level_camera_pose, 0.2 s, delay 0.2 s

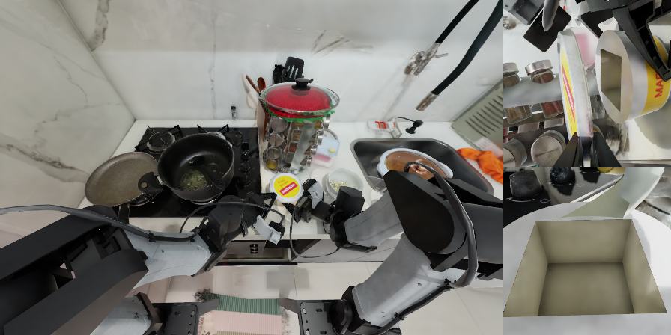R 157 541 279, -66 36 66, 70 0 71, 91. L 67 455 230, 73 24 64, -19 97 -16, 8. Camera 554, 1 80 60, 100 -1 0
R539635320434536566570500571091 L517614308573524564481597484008

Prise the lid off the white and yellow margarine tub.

R542635316434536566570500571085 L504611299571533562476594477000
